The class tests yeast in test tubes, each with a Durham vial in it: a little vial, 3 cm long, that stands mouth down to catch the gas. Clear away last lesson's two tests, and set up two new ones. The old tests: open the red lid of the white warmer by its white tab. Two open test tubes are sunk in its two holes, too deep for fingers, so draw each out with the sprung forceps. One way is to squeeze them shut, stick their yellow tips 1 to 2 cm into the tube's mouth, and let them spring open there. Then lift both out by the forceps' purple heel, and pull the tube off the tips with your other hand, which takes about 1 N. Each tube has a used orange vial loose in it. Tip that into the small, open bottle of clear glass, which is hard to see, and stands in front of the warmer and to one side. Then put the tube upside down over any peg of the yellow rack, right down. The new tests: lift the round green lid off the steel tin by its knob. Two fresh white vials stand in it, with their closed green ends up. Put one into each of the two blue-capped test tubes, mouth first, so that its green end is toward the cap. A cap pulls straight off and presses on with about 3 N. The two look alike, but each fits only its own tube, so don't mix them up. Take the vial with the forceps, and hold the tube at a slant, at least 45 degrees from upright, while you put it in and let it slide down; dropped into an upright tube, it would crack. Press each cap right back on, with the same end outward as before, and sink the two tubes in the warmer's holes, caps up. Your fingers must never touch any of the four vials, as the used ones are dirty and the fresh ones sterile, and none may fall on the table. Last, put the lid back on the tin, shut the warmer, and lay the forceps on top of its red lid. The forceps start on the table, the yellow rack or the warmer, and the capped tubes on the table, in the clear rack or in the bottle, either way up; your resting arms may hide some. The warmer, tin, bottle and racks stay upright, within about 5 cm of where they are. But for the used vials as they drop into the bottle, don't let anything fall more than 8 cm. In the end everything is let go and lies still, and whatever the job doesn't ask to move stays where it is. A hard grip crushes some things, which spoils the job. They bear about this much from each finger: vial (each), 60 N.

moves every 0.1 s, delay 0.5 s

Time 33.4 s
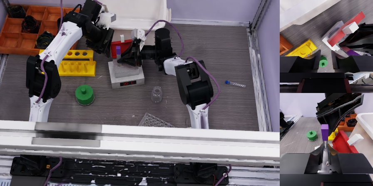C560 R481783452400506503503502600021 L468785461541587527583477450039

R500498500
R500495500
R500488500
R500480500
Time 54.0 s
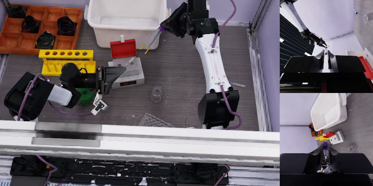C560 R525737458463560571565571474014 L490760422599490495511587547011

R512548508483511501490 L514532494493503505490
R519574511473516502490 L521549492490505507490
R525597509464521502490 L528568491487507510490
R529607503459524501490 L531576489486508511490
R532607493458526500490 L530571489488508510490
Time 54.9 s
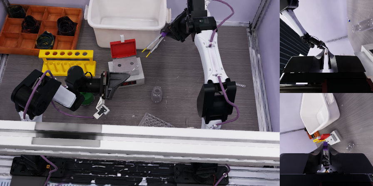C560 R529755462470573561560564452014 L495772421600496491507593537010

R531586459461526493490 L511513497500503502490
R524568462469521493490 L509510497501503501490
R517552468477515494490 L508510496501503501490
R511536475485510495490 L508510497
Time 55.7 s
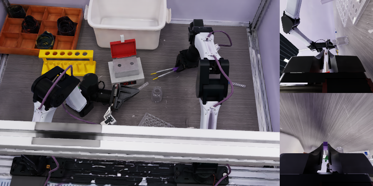C560 R546808454489599507526510404014 L502792418599504484500597524010

R505513487494503497490
R505511486494502497490
R504510487494502497490
R504509487494502497490
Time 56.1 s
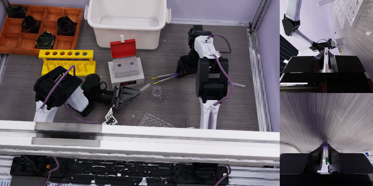C560 R547814452490599502522504403014 L504794417598505483499597524010

R504509487494502497490
R504508487494502497490
R503506490495502498490
R502503494497501498490
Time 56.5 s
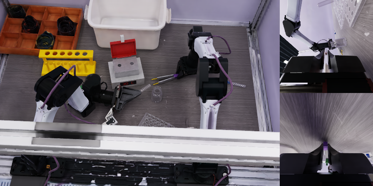C560 R547815452490600502522504402014 L504795417598505482499597525010

R500502495
R500501496
R499500497
R500500497
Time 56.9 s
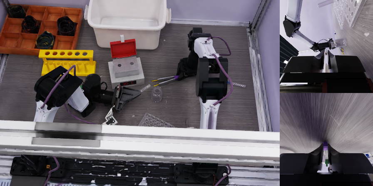C560 R548817451492600500521502402014 L504795417598505482500597525010

R499500498
hold
hold
hold
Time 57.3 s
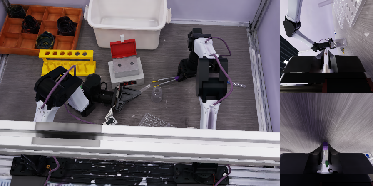C560 R548818450494600499519500402014 L504795417598505482500597525010

hold
R500500501500500500527 L503501500
R500500501500500500527 L507503499
R500500501500500501524 L514506498498500501490
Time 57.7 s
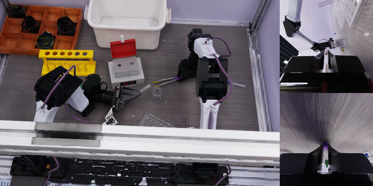C560 R548818449494600498519499402014 L504795417598505482500597525010

R500500503 L520509496496500501490
R500497503 L518509497489500503490
R500493503 L513510500483500505490
R497482503 L505505504479499506490
R494471502501499500500 L500502507478498507490
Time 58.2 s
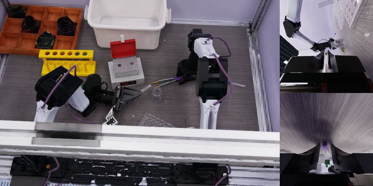C560 R548818449494600497519498402039 L505795416598505481500597525010

R484461501502499501508 L498501507478498507490
R477455500502499501508 L497497506479498506490
R475460497502499501506 L497496506482498506490
R468459497503499501500 L496496505480498507490
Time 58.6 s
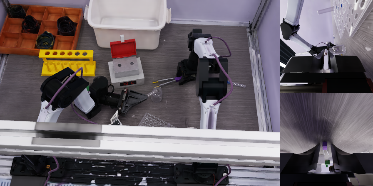C560 R548817449494600496519498402040 L511798413597505476499599517010

R466461496503500501500 L496495505478498508490
R472468498504501502500 L495495506475498508490
R477474501506501502500 L495495506474498509490
R486481502506501502500 L495495506474497509490
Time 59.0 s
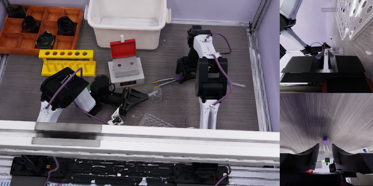C560 R546812449494600495520496402047 L511798414597505475495600501010

R492485503506501502500 L495495506473496510490
R493486503506501502500 L496495505473496510490
R493484504506500502500 L497496505473495510490
R493482505506500502500 L497496506474494510490
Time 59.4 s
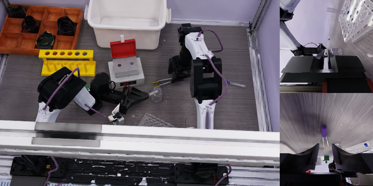C560 R538809447494600492521493402047 L512796415597506475491599486010

R493481505507500502500 L497497506474493511490
R493481505507500502500 L497497507474492511490
R493481505507500502500 L498497507474491511490
R494482504506500502500 L499496508476491511490
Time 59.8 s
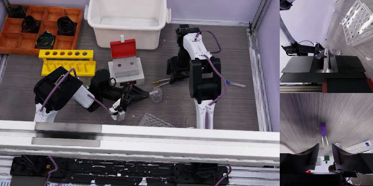C560 R537810446494599492520493402047 L512794415597506475485593467010

R495487503504499501500 L500493508477490510490
R497495501 L500493507478490511490
R499502499 L500493507478489511490
R500504499 L501493506479488511490
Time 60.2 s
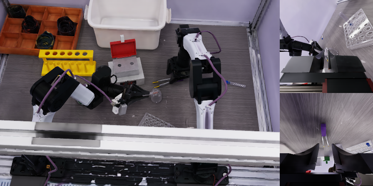C560 R537809446494600493520494402047 L512794415597509476480583448010

R500504500 L502493506480488511490
R500504500 L502493505481488510490
R500504500 L501492506482488510490
R500504500 L501489507483487510490
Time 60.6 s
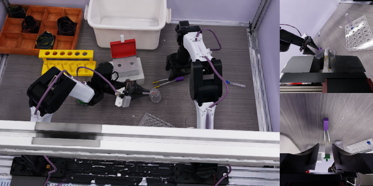C560 R536804447494600498520500402047 L512793417597513480477569431010

R500504500 L502486507484487510490
R500503500 L502484507485486510490
R500503500 L502485507486486510490
R500503500 L502484506489488508490
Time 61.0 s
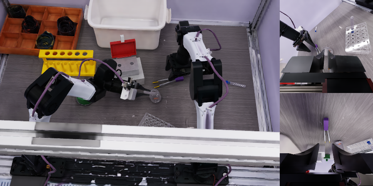C560 R536804447493600498520500402047 L513794418597520486477552418010

R500503501 L503482506492490506490
L503480506495491504490
L502480505497493502490
R500498501 L502477504500495500490
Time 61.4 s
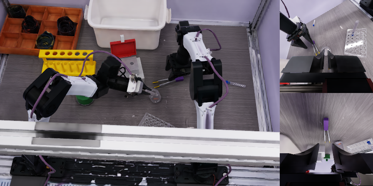C560 R536804447493600498520499402047 L515794420596528491481535408010

R500498500 L503475504502496498490
L504472505503497497490
L504472505504498496490
L503474504504498496490
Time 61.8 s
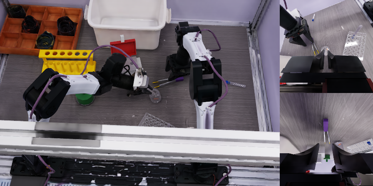C560 R536806447494600497520498402047 L516794421594535495486525404010

L502476504504498497490
L501477503504498497490
L501477503504498497490
L501477503504498497490
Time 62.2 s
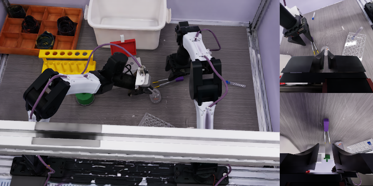C560 R536805447493600497520499402047 L517793421593537496487522403010

L501479503504498497490
L501486503502499497490
L501495502
L501502501
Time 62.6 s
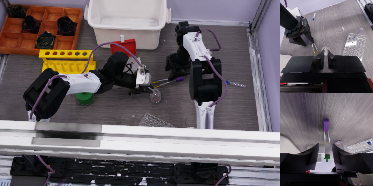C560 R536805447493600497520499402047 L517793421593536496487522403010

L500503501
L500502501
L501502501
L501502501
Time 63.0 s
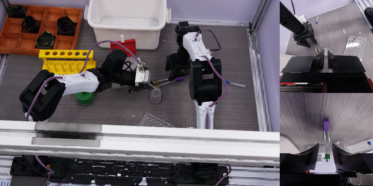C560 R536805447493600497520499402047 L517787422594534499489526404010

L501502501
L501503501
L500503500
L500504500
L500504499
L500505499
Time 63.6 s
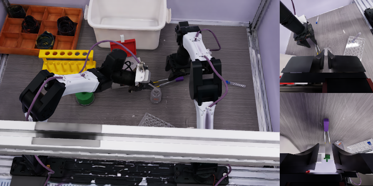C560 R536805447493600497520499402047 L517786422594534499490526404010

L500505499
R500502499 L499502499
R499505499500498500500 L498499498
R498514498500495500500 L495487498
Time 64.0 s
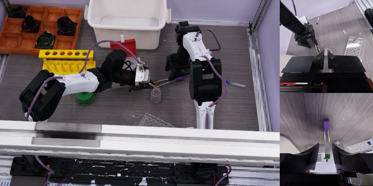C560 R536805447493600497520499402047 L517786422594533499490526404010

R497522497500493500500 L491478497500500501490
R497527497500493500500 L483468499498496502490
R497529501501494501500 L475457502497492503490
R498527504502496501500 L458452514492479505490
R498526505502497500500 L444455527487468509490
R499523504 L431468536481458512490
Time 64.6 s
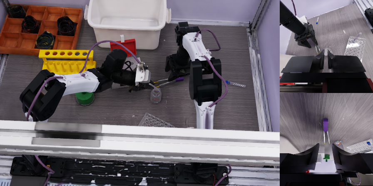C560 R535807446494600496522497402047 L517787422594534499490526404010

R499520503 L424479539478452514490
R500518502 L420490538476448514490
R500516501 L417496536476446513490
R500515501 L416500535478445511490
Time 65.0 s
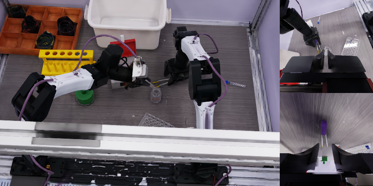C560 R535811445494600496526498404047 L512777422593536505497522402010

R500515500 L414502535480444510490
R500514499 L413506534483443508490
R500510499 L412509534485442508490
R500504500499500500460 L416513532488445507490
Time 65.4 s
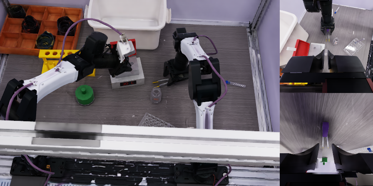C560 R534813446493600498527500404047 L493769435580548535536506407010

R500499501500500501460 L421518530490447507490
R500498501500500501465 L436524523492458506490
R500498501500500500488 L449528516494466506490
R501498501500501500489 L465522507497478505490
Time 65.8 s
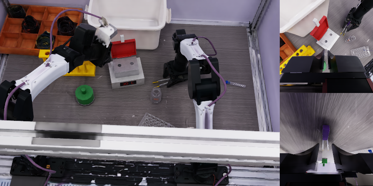C560 R534816445494600496528498404047 L471771446551563559577496437010

R501498502500501500489 L477516502498486504490
R501498502 L483512499499492503490
R501498502 L485511499499494503490
R501498502 L486510499499495503490
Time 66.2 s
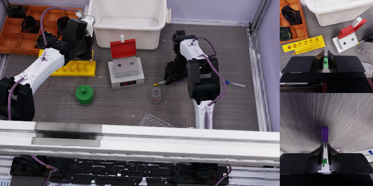C560 R534817445493600496528498404012 L452775455519570569597496477010

R501498502 L486509499499495503490
R501498502 L486508499499496503490
R501498502 L486509499499496504490
L488507499499496503490
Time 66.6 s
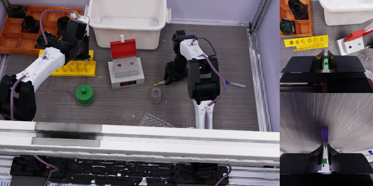C560 R534817445493600496528498404012 L448778457511571569599497488010

L492503499500498502490
L497501499
hold
L500498500
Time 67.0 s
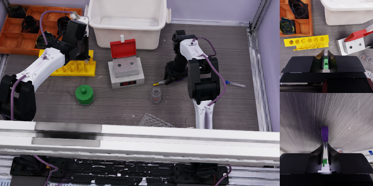C560 R534817446493600497528499404012 L447779457509571569599497490010

L501496500
L501496500
L501497500
L501497500
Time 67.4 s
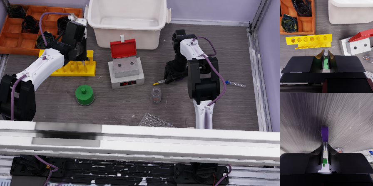C560 R534817446493600497528499404012 L445781456506572569600499492010

L501497500
L501497500
L501497500
L501497500
L501497500
L501497500
L501497500
L501497500
L501497500
L501497500
L501497500
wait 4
R500497500 L501500502
R500494500 L500500504
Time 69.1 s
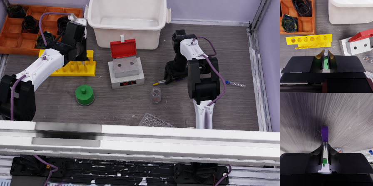C560 R534817446493600496528499404012 L445781456506572569600499493010

R500489500 L500501506501500500490
R500486500 L501501508
R500485500 L500501509502500500490
R500485499 L500502510
R500486499 L500502510503500500490
R500485499 L500505510
R500484499 L499507511
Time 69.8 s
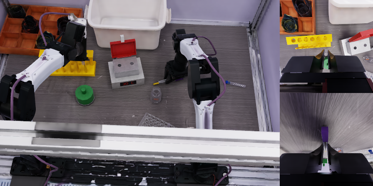C560 R534816446493600496528498404012 L445781456506572569600499493010

R500485500 L498509509
R500487500 L498511507
R500489500 L499513506
R500490500 L499513505
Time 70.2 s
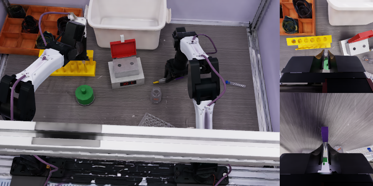C560 R534814446493600496528498404012 L445780458506570571600498493010

R500490501 L499514504
R500490501 L499514504
R500490501 L499514504
R500491502 L499514503
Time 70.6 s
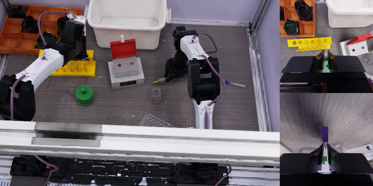C560 R534812446493600495528497404012 L445779459507569572600498493010

R500492502 L499511501
R500496501 L499505500
hold
hold
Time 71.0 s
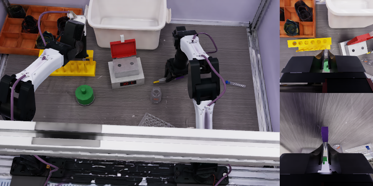C560 R534812446493600494528496404012 L445779460507568573600498493010

R500502500
hold
R500502500
hold
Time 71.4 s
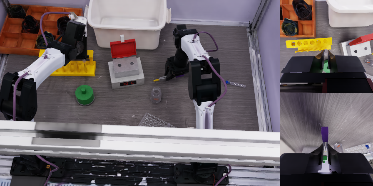C560 R534809446493600497528499404012 L445782460506570572600499492010

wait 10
L500501500
L500502500
L500504500
L501506501499501500490
L501507502
L501508503499500500490
L502510504
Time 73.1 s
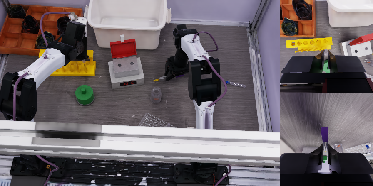C560 R534809446493600497528499404012 L445783460506570571600499492010

L502513503498501501490
L502517503
L502520502
L502526502
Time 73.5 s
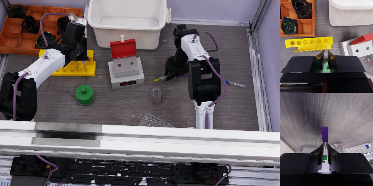C560 R534809446493600497528499404012 L444784460506570571600500493010

L502528502
L502523503
L502519504
L503515505
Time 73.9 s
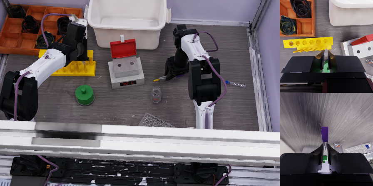C560 R534809446493600497528499404012 L445786460505571570600500493010

L503515505
L502515505
L502514504
L502510504
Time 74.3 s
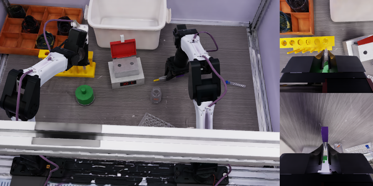C560 R534809446493600497528499404012 L444794459505573569600500492010

L502511503
L502512503
L502513503
L501511503
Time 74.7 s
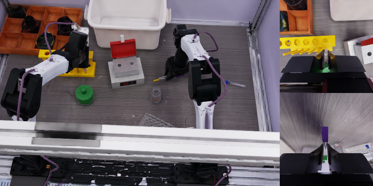C560 R534809446493600497528499404012 L444797459505572569600500492010

L501508502
L501506501
L501506501
L501506501
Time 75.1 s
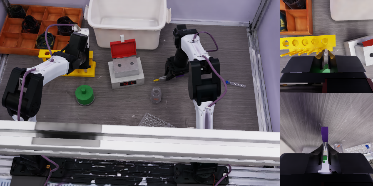C560 R534809446493600497528499404012 L445799460505571570600500492010

L501506501
L501505501
L501504500
L500503499
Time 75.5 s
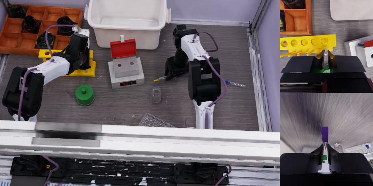C560 R534809446493600496528498404012 L445800460506571570600500492010

hold
hold
hold
R497496501503496502490 L500501499498500500514
R494491502506493505490 L500501499498500500512
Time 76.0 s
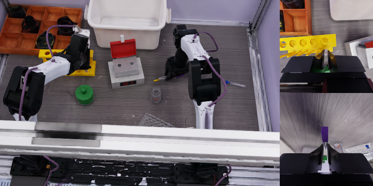C560 R534809446493600496528498404012 L445801460506571570600500492010

R488478504513484511490 L500501499499500500511
R482466505520476517490
R477454504527468520490 L501491498
R473444507533465521490 L501487495
R471441510538462521490 L503475488501501500500
R469443511540460520490 L505462483502503500500
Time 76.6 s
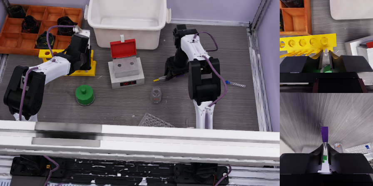C560 R533809446492600498530500405012 L445802460506572569600500492022

R467449509541459518490 L517451478505512502500
R467453508542459516490 L528444475507520504500
R468454507543460515490 L547452471510534508518
R469453507545461514490 L558461469511544511518
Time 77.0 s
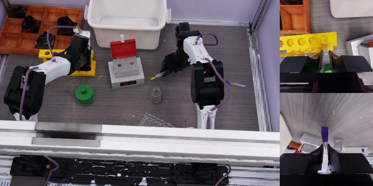C560 R528801447474596512551524417012 L445803459505574568600501491022

R469452507548461513490 L562475469513548513513
R468451506551461512490 L560487470515549513500
R468452505553462511490 L556499472517547511500
R467453504554463511490 L555504476519545509500
